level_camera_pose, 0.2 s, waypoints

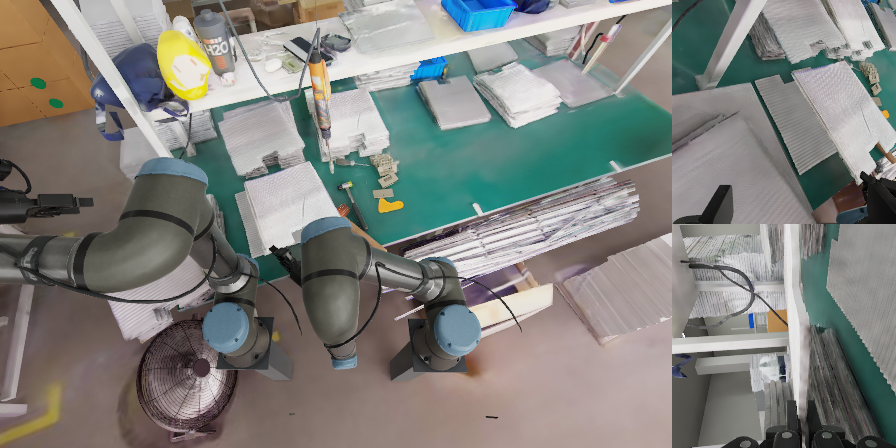R -219 915 464, -75 10 65, 5 99 -10, 6. L -641 633 448, 52 70 49, 83 -54 -13, 87. Camera 1055, -1 85 52, 100 1 0
R445729366425510565505599490006 L340658362552570549583446487087

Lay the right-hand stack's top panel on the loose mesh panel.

R428741366431515570506599484000
